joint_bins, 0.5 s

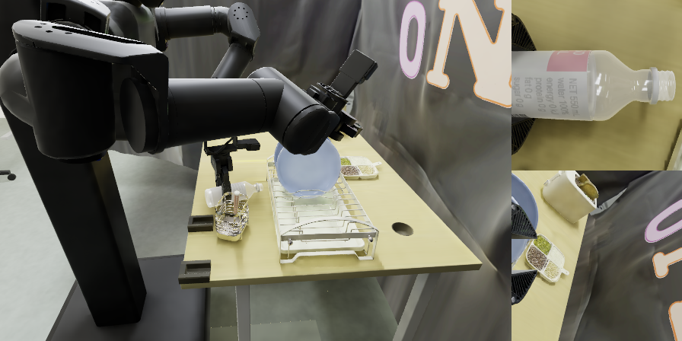R joints -74 -78 80 -110 -101 19 13, 545 -174 350, 57 74 -36, 63 -68 -38, 32. L joints 82 175 41 -127 -166 -40 33, 228 21 27, 0 -1 -100, 28 -96 1, 62. Camera 269 -828 614, 7 86 -50, 100 -8 0

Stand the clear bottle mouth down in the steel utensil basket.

128 128 128 128 128 128 128 77 110 120 140 108 137 125 137 134
